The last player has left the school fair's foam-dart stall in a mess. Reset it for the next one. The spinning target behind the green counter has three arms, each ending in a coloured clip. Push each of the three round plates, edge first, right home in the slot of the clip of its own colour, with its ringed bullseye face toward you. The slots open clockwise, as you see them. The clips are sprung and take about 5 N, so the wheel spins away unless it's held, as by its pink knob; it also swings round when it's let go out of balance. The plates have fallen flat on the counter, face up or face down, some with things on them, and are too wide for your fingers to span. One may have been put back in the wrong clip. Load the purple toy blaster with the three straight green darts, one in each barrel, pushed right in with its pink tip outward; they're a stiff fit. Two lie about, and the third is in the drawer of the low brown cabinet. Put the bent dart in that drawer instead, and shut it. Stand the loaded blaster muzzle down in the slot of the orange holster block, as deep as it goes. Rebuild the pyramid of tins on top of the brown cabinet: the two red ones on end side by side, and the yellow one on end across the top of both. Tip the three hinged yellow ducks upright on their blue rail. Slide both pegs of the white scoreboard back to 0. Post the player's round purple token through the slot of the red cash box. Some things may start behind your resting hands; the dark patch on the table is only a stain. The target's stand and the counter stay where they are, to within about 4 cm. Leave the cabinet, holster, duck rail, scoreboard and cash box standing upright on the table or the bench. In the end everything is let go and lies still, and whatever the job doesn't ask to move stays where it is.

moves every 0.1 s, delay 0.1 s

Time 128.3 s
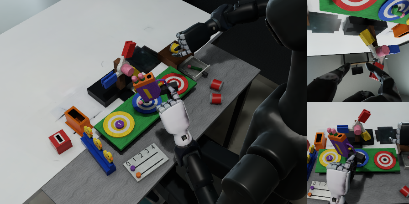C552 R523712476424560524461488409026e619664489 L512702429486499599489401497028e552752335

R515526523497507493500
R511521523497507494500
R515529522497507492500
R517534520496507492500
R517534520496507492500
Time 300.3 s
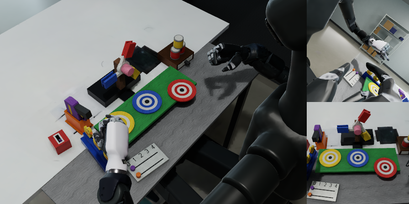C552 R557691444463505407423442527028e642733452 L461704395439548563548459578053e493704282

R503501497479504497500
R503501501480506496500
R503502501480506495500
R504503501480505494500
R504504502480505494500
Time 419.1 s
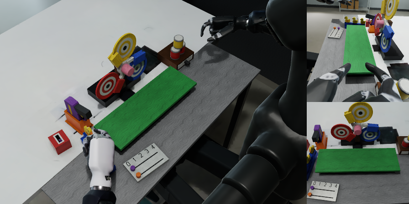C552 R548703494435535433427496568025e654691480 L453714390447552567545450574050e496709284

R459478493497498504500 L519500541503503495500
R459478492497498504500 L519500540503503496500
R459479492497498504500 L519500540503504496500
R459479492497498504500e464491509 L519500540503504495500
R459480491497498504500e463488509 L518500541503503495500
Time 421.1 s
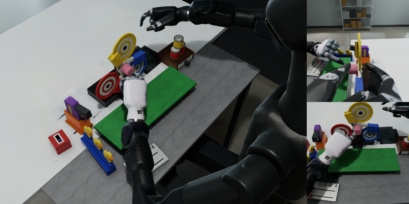C552 R492685487437518424423503564025e601683483 L479719452472553580533427560050e499733338

R493493495e494491500 L506498512501502499500
R497494498e499490501 L505498511
R499492502 L506499511
R500490504 L508498511
R500493503 L507498511501501499500
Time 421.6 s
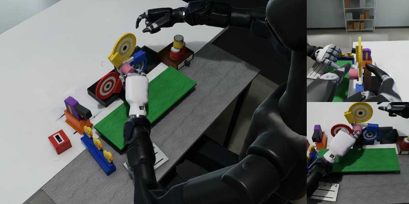C552 R490684484440516422421503562026e598681483 L481720457474553581532426559050e500733342

R500497502 L506498510
R500498501 L506498509
L505497507
Re501495501 L504497505
Re501495501 L503498503
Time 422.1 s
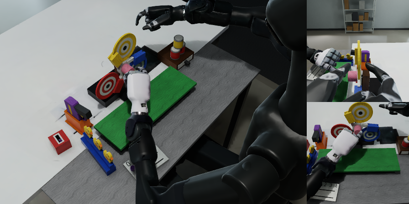C552 R490682485439515422422502562026e598680483 L482720459475553581532425559050e501734345

R500498501 L502498503
R500498501 L503498503
L503498502
R500502500
hold
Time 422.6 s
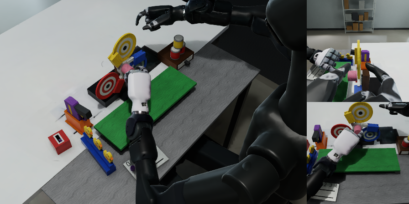C552 R490682485439515422422502562026e598679483 L483719460475553581532426558050e501733346

hold
hold
L496500504
L492500508
L489499510
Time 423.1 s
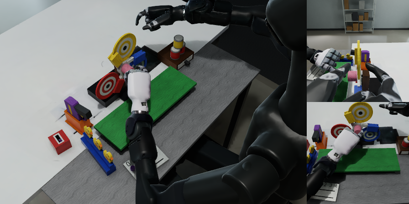C552 R490682485439515422422502562026e598679483 L482719461474552581532426558050e501733347

L490499509501501499500
L494499507
L494500505
L494499505
L493499505
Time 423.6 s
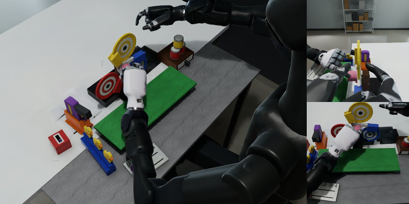C552 R490682485439515422422502562026e598679483 L479719465475552582533425558050e500731351

L495499505
L497499503
hold
L500499500500500500460
L500500500500500499460
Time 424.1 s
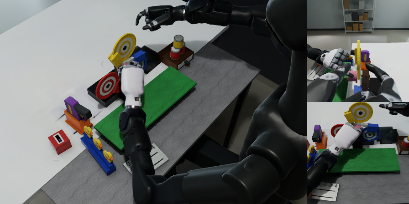C552 R490682485439515422422502562026e598679483 L477719466475552582533425558043e499730352

L499500500500500499479
L500500500500500499480
L500499500500500499480
L500499500500500500480
L500500500497498507490
L500500499493495514490
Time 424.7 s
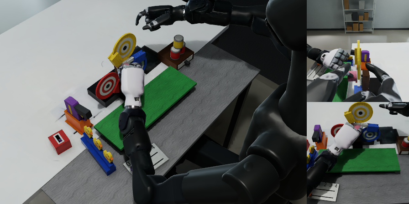C552 R490682485439515422422502562026e598679483 L477719466474552581533426558036e499730352

L499499499492494519490
L500499499492494519490
L500499500492494519490
L500499500492494519490
L500499500492495520490
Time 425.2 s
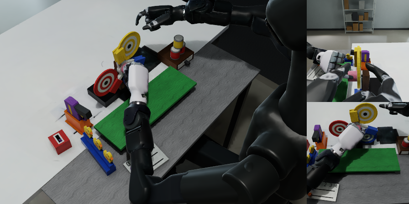C552 R490682485439515422422502562026e598679483 L477719466452552571545446571036e496727351

L500499500492495520490
L500499500492496520490
L499498500492496520490
L499498500493497521490
L499498500493497521490
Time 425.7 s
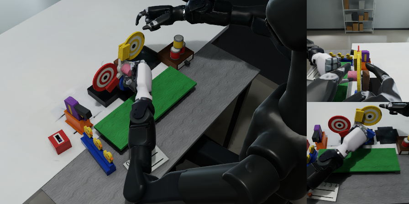C552 R490682485439515422422502562026e598679483 L477719466431541560553472580036e493724351

L499498500493498521490
L499499500493498521490
L499498500493499521490
L499498500493500521490
L499498500493501521490
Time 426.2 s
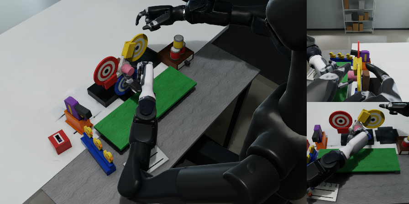C552 R490682485439515422422502562026e598679483 L476719466419522553555500584036e489719352

L499498501493501521490
L499498500493501521490e482473504
L498498500493502521490e480468504
L498497500492504522490
L498498500492504522490
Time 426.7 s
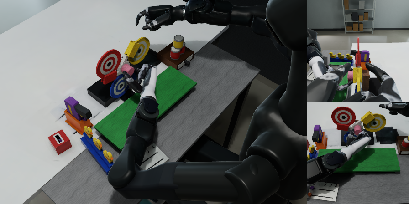C552 R490682485439515422422502562026e598679483 L477719466416502554552528581036e483710353

L498497500492505522490
L498497501492505521490e485464507
L498497501494505517490e486463508
L498497501495505514490
L497497500496504512490
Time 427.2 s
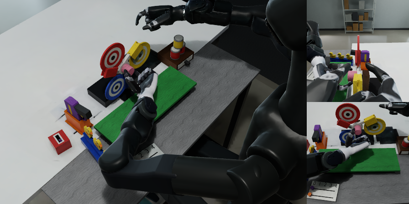C552 R490682485439515422422502562026e598679483 L477719466422484561546552572036e477697355

L496497500496503511490
L497497500496503511490e494472508
L497497500496503511490e494468510
L497496500495504512490
L497497500495504511490
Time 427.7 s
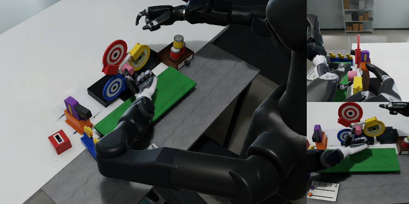C552 R490682485439515422422502562026e598679483 L477719466429478567541564565036e475687358

L497497500496503510490
L497496501497503509490e499476509
L497497500498503508490e500473511
L497497500497503509490
L497496501497503508490
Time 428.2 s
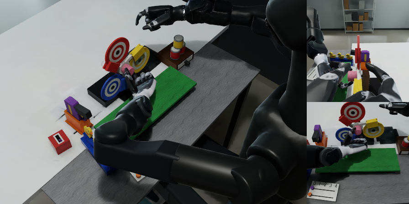C552 R490682485439515422422502562026e598679483 L477719466436474572536573559036e474679361

L497497501497503507490
L497497500497503509490e503477511
L497497500496504510490e504472513
L498496501495505512490
L497497501495504511490
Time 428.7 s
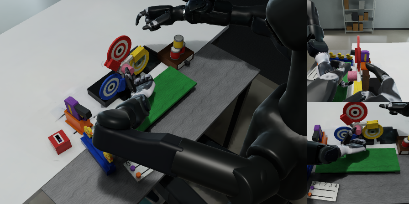C552 R490682485439515422422502562026e598679483 L477719466442472577530580552036e475670365

L497496501497504510490
L497496501498504508490e506480511
L498497501497503508490e507478513
L498497501497503509490
L498496501497503508490
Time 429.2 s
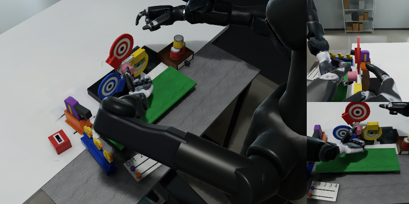C552 R490682485439515422422502562026e598679483 L478720466450471582523586545036e477663369

L498497501497503508490e507484510
L498497501499503505490e506487509
L498496501500502504490
L497497501
L498497501
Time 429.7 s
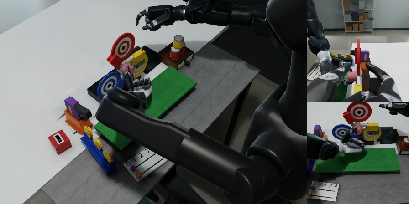C552 R490682485439515422422502562026e598679483 L478720466455471584519589541036e479659372

L498497501
L498497501
L498497501
L498497501
L498498501
L498498500
L498498500
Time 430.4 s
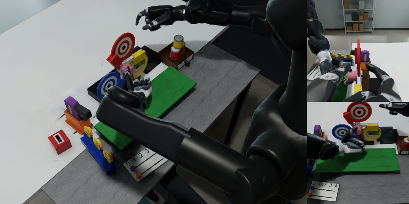C552 R490682485439515422422502562026e598679483 L478720466456470585518589541036e479658372

L499499500
L499499500
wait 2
R496504495
R491508490
R488511486
R487513482
R487512483
R488512484
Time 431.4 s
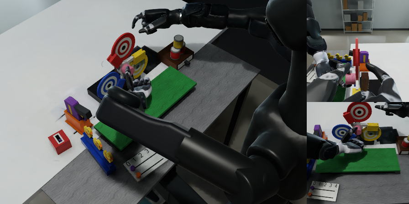C552 R486684482438515423422501563026e595681482 L478720466456470585518590541036e479658372

R489510485
R490509486
R491508487
R491507487
R494506491501499500470
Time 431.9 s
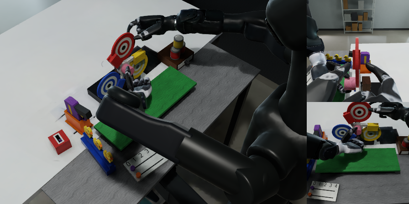C552 R482686477438515423422502563026e591682480 L478720466456470585518590541036e479658372

R497504494501499500470
R499503498500500500492
R499503498
R499503498
R499503498
R499506495
R498509492
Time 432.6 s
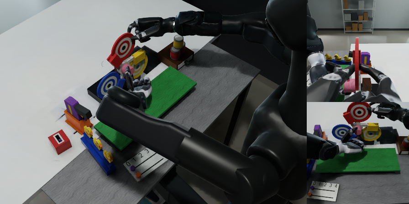C552 R481687476438515423422501563004e590683479 L478720466456470585518590541036e479658372

R498511491
R498513488
R497515486
R497517483500498498500
R497519481500497497500e496504497
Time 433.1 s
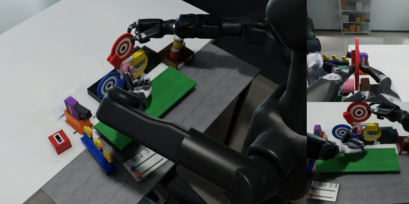C552 R480688476436513424424499565004e590685479 L478720466456470585518589541036e479658372

R496521479500496497500
R497519480500496496500
R497519481500496495500
R498516485500496495500
R499512489500496495500
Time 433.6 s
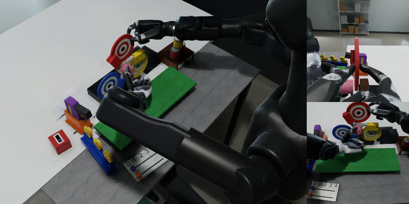C552 R480688475434512425425497566004e590685479 L478720466456470585518589541036e479658372

R500509492500496495500
R501507496500496496500
R501507495499497496500
R501508494499498497500
R501508494500498497500
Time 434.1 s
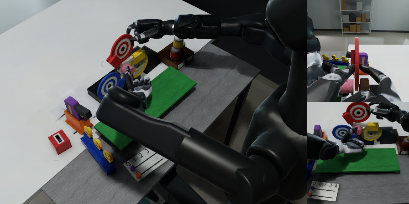C552 R480688475436513424423498564004e590684479 L478720466456470585518589541036e479658372

R501508494500498497500
R501508494500498497500
R501508494500498497500
R501508494500498498500
R501507495
R501507495
R501506495
R501506496
R501506495
R501506495
R501506496
R500506496
R500506496
R500506496
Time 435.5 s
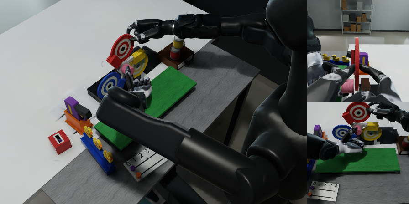C552 R480688475437514424423499564004e590684479 L478720466456470585518589541036e479658372

R500506496
R501502499500499498528
R502498502500499498528
R501497503500499499517
R499484509500502504505
R506480518500503504500
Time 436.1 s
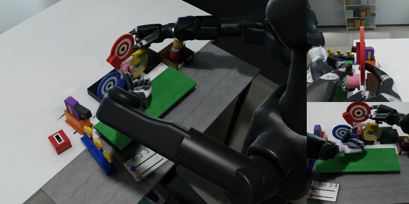C552 R480694473441518421421504561021e590684479 L478720466456470585518589541036e479658372

R512477525500503504500
R515476530500503504500
R510479526500503504500
R508480523500503504500
R507480521500503504500
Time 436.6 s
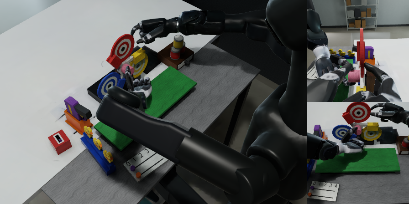C552 R484691477441518421420504560021e593682481 L478720466456470585518589541036e479658372

R507480520500503505500
R507480520500504505500
R506482518500503504500
R506482518500503504500
R505482517500503504500
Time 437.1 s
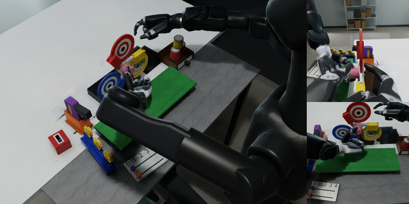C552 R487689481441517421420504560022e595681482 L478720466456470585518589541036e479658372

R505482517500503504500
R504482515501503504500
R502483513501503504500
R501484511500503504500
R500485510500503504500
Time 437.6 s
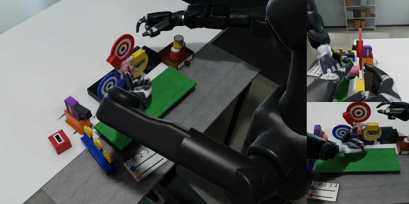C552 R489689484441518421421504561022e597680483 L478720466456470585518589541036e479658372

R500485510500503504500
R500485509500502504500
R500489507500502503500
R500493505
R500496502
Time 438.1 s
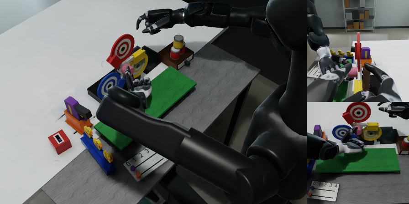C552 R489686485440516422421503562022e597680483 L478720466456470585518589541036e479658372

R500498501
R499498500
hold
hold
hold
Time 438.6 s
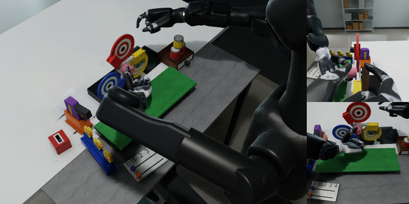C552 R490685486439516423422502562022e598679483 L478720466456470585518589541036e480658372

hold
R514498504 L500500500500500499526
R529495508 L500500500500500499526
R535495513 L500500501500500499516
R539507516 L503505498499501499506e505495507
R541514512 L503506497e505495507
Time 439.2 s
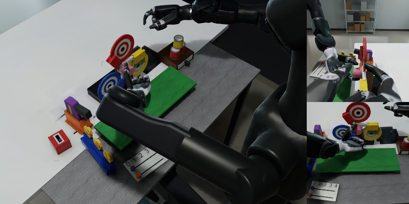C552 R497682486440515422421501561022e605678485 L477718467456468584517589543049e480658373

R543519507 L502504498
R532516507 L502503499
R533516507 L502503499
R536515505 L501503499
R541518505 L501502499
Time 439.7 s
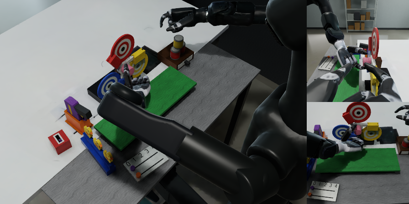C552 R512686487439515422421501561022e620680488 L477718466456469584517589542050e480657374

R532516507
R532516506 L506500495
R536515504 L511500490
R541518503 L514501486
R532516505 L509500490
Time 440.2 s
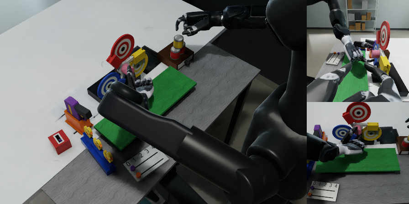C552 R527691488439514422422500562022e634680487 L481719465457469584518589542050e481656374

R532517504 L505499490501498497500
R536516502 L503498489504496494500
R542519502 L504499487505495492500
R532517503e527507492 L503502490502496494500
R532516503e527508491 L501503492502496493500e497505497
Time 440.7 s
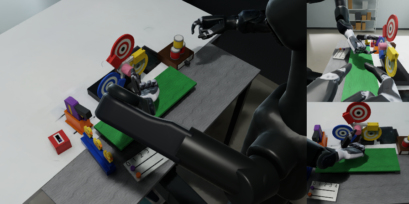C552 R540695489438514422422500562022e646680485 L484717461452468581522586547050e479656372

R537522500499500497500 L498500494505495492500
R543530499499500495500 L498501493506495490500
R532522501500501496500 L499503493504496493500
R532518501500500497500e523505489 L498503493504496492500
R536517499e526507487 L498502493505495490500
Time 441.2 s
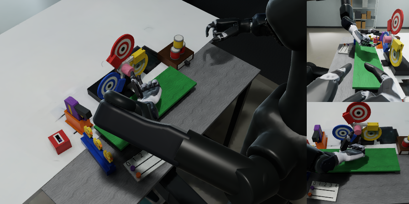C552 R554699490437514423422500563022e657681481 L484717458443469576528579554050e478659370

R542525500498501497500 L498501493505494489500
R533529499498501494500 L498502494503496493500
R533523500499501495500 L499502494504497493500
R536518500e523507485 L498501493505496490500
R542519501e526509482 L498502493505495488500
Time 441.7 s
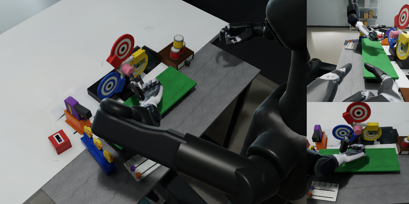C552 R568703489439514422421498562022e666682476 L483716456433472569535569563050e476664367

R533527499497501495500 L498502494503496492500
R520529495496500494500 L498501493504496490500
R508513497498500497500 L498500491507495485500
R503504499e504513493 L497500489508494482500
R502503498e504516492 L497502488507494482500
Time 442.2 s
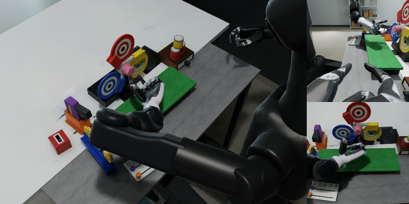C552 R577708490438515423422501563022e672684472 L483715454425478563543557570050e474668363

R503511495498500498500 L497502489507494481500
R503517492497499496500 L497501489507495481500e494528475
R501505497 L497501489507495481500e494531471
Re502516493 L496503487507495480500
Re501518492 L497504487506497480500
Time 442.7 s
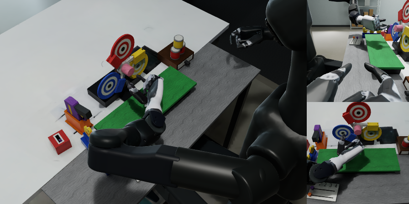C552 R578708490438516423422500563022e673688470 L481714449415498553550529581050e472678354

R501507497 L498502489506498480500e499526473
R502510496 L496500487506498481500e500529469
R500497502 L495502484507497480500
R500493504 L491503473506498482500
R500498502e500512495 L489502465505499485500
